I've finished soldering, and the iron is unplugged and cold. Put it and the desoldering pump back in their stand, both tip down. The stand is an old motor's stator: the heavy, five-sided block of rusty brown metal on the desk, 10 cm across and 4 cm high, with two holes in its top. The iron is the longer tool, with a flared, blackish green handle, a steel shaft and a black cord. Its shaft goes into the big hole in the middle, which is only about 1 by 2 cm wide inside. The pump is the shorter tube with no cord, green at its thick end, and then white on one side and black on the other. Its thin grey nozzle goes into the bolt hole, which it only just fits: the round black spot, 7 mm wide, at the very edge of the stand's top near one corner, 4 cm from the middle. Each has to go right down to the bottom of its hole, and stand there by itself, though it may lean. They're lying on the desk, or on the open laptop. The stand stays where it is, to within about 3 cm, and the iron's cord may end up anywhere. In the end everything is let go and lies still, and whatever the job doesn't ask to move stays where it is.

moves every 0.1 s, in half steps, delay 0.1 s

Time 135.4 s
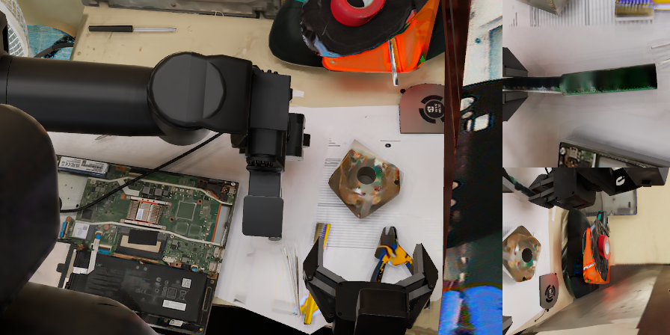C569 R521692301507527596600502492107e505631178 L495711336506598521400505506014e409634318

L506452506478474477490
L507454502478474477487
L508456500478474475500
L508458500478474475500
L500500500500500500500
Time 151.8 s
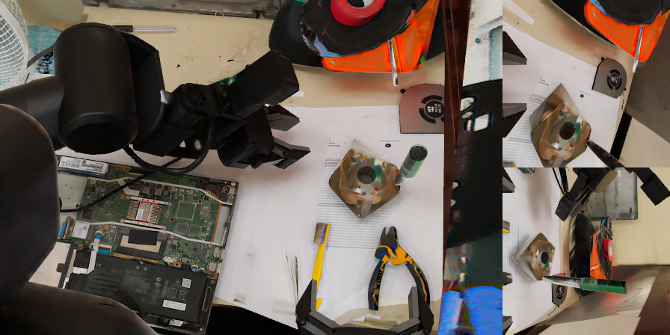C569 R518692289507527596600502492107e520623174 L498703337559579518528500404039e391645307

L449492547494492535500
L448492549494490535500
L449494547494490535500
L448494547494490535500
L448498547493490533500e542454542
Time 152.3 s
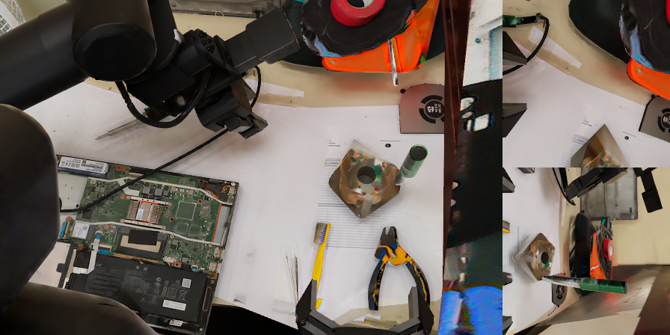C569 R518692289507527596600502492107e520623174 L483703347527595515535505406039e400639314

L449504545493492531500e531444547
L458504540497494524500
L470508530498496515500
L472514523500498513500
L475512520499498511500
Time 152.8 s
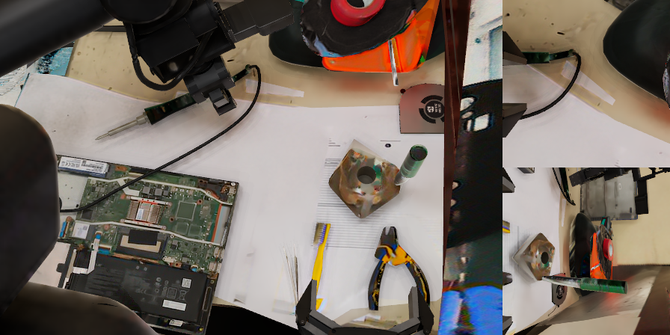C569 R518692289507527596600502492107e520623174 L473706355508599512539508408039e406630321

L484508515499498509500e505468522
L486506517500498508500e503466524
L480504523502500508500
L484504515502500506500
L489504512
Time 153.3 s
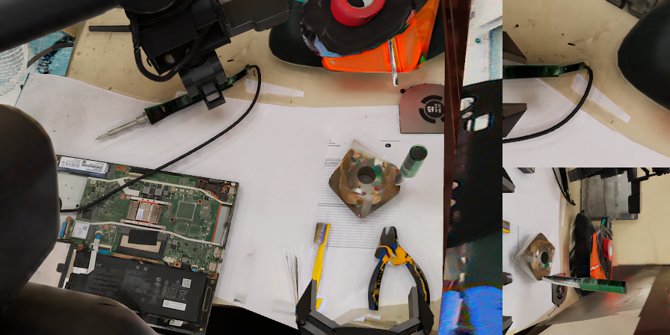C569 R518692289507527596600502492107e520623174 L469708358502599510539509408039e408625325

L490504509501498504500e502476514
L492504509499498504500e505470515
L485502519502500506500
L494500508
hold
